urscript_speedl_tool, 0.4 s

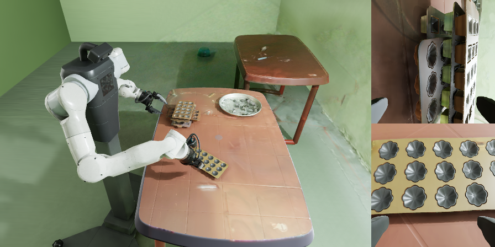R 38 844 813, 38 82 42, 74 0 -67, 82. L -144 839 1285, 89 43 -16, 42 -90 -8, 82. Camera 903, 0 60 80, 100 0 0

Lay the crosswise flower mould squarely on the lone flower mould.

speedl(in_tool([0.006, 0.000, -0.015, 0.00, 0.00, 0.00]), a=5) # right
rq_move(0) # right
speedl(in_tool([-0.009, -0.006, 0.000, 0.00, 0.05, -0.03]), a=5) # left
rq_move(0) # left
